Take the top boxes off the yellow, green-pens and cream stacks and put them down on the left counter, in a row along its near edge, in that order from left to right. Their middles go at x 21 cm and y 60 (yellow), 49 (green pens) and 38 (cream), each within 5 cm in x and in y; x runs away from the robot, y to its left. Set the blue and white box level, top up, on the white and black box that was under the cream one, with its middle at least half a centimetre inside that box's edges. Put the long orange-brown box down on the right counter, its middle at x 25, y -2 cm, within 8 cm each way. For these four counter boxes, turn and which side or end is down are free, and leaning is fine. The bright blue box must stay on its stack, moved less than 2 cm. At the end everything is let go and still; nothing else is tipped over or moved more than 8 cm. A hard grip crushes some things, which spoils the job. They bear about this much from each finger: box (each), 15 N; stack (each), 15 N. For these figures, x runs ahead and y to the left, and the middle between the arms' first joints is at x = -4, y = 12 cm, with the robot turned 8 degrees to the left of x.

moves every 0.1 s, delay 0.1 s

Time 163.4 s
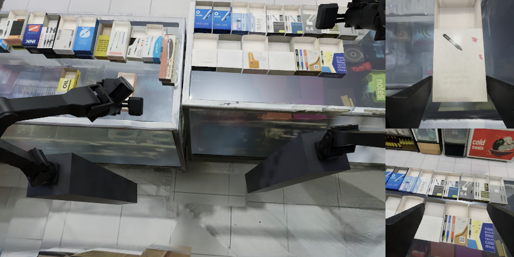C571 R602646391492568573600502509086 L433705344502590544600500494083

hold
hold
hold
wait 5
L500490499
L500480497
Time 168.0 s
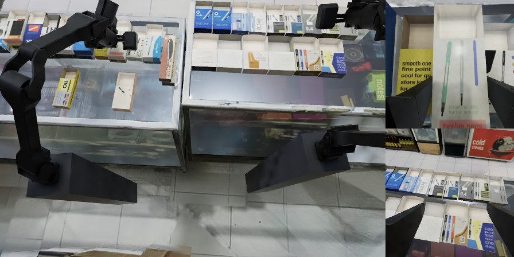C571 R602646391492568573600502509086 L425700405502590543600500495063

L500490495500500500507
L499480490
L499475487
L499474487
L500486492
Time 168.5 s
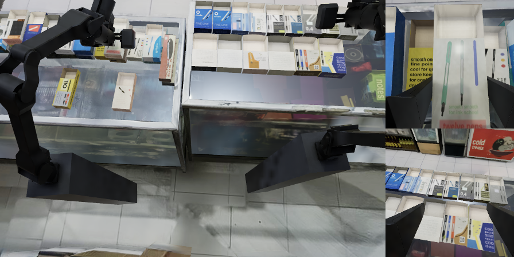C571 R602646391492568573600502509086 L425692401502590544600500494063

L500495498
hold
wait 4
L496501491
L493501481
L485499462
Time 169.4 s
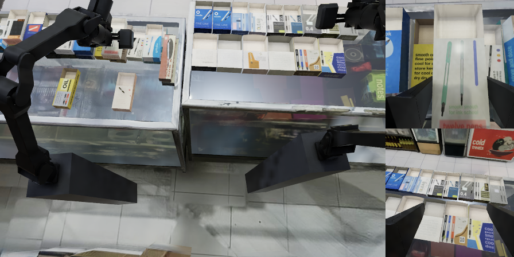C571 R602646391492568573600502509086 L423690396502590543600500494063

L479499447
L476499439
L475500437
L475500438
L476500440
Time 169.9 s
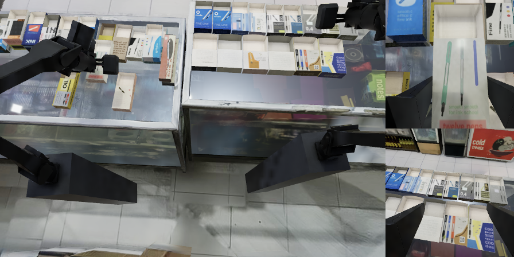C571 R602646391492568573600502509086 L412689367502590544600500494063

L482511456
L487522469
L494534485
L498541495
L500531500
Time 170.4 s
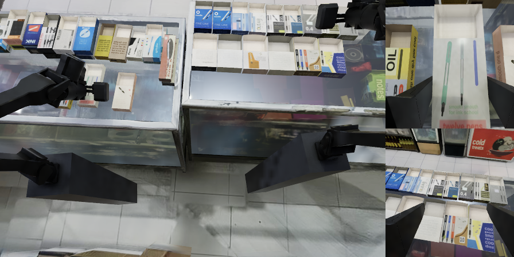C571 R602646391492568573600502509086 L406701353503590544600500494063

L500519500
L501507501500501500518
L500502500500501500518
L500500500500500500511
hold
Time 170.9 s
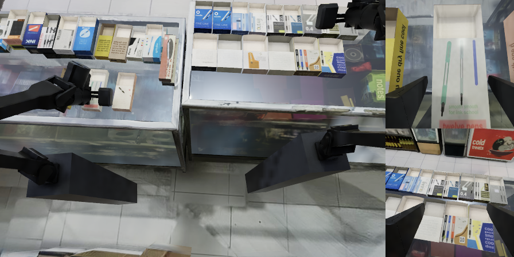C571 R602646391492568573600502509086 L406706353503590544600500494081

hold
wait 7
L500490499
L500480497
L503467496
L506459496
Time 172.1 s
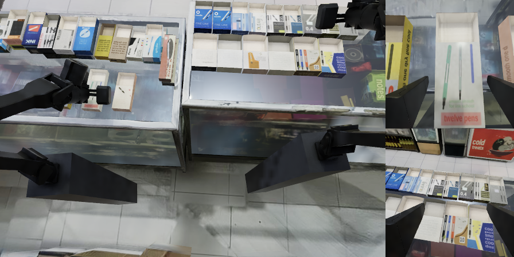C571 R602646391492568573600502509086 L407700353503590544600500494081

L522469502501501499500
L536483508503502498500
L553493515504502498500
L562496518504502498500
L567498519505502497500
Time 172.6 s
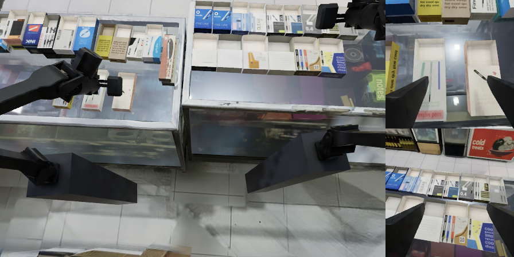C571 R602646391492568573600502509086 L427689357506587548600498491081

L567497520505502497500
L566497520504502498500
L566497520504503498500
L564498518504503498505
L563499518505502498505
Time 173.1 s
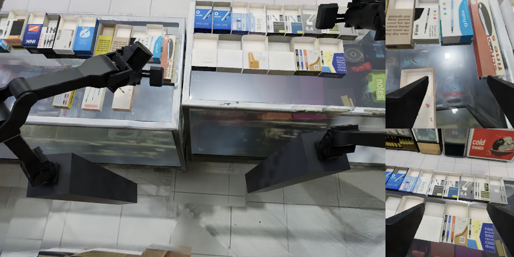C571 R602646391492568573600502509086 L460689368512583554599495486081

L547498514504501498500
L531498509
L513500504
L504501501
hold
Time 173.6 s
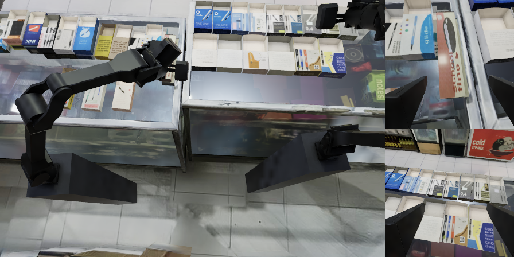C571 R602646391492568573600502509086 L474688372514581557599494485085

hold
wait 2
L499507503500501500495
L499513506500500500495
L499520508500499500495
L498524510500499500495
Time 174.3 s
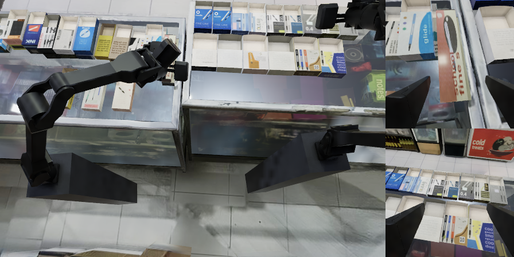C571 R602646391492568573600502509086 L474693374513581557599494486078

L499522509500500500495
L498519508500499500495
L499511504500499500495
L500504501500500500495
L500500500500501500495
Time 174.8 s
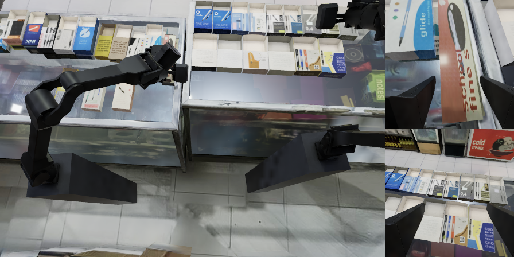C571 R602646391492568573600502509086 L473700377513581558599494487065

L500501499499500500495
L500500499499500500495
L501499500500500500495
L500501500500500500495
L500500500500500500495
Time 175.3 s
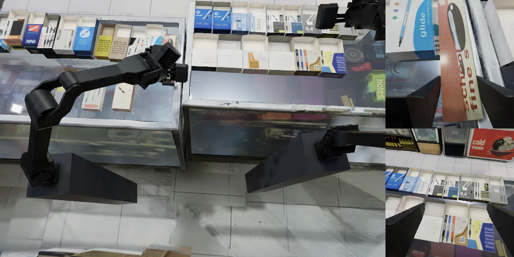C571 R602646391492568573600502509086 L473700377513581557599493487051

L500500500500500500495
L499500500500500500495
L500500500500500500495
L500500500500500500495
L500500500500500500495
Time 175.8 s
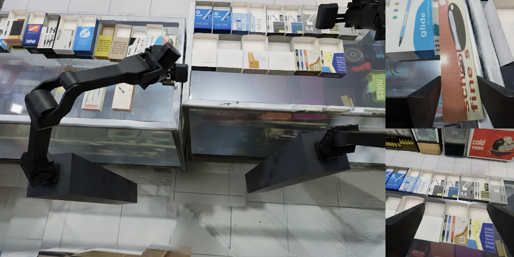C571 R602646391492568573600502509086 L473700377513581557599493487044

L500500500500500500495
L500490497500500500507
L499480494
L500474493
L500473493
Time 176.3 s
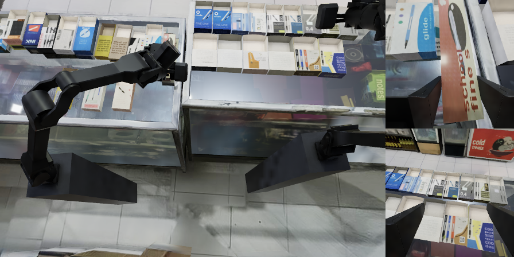C571 R602646391492568573600502509086 L473694375513581557599494487044

L500485495
L500495499
hold
hold
hold
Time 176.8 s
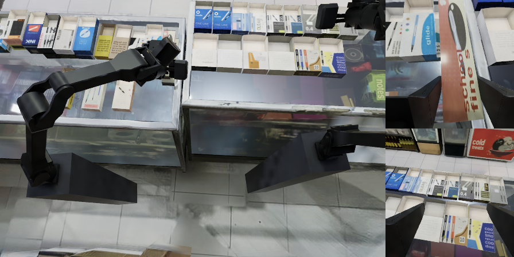C571 R602646391492568573600502509086 L473690374513581557599494487044

hold
L506499497500505500500
L511499495501509501500
L523500488501519501500
L533500482501527501500
L539499480501532501500
L540500479500533501500
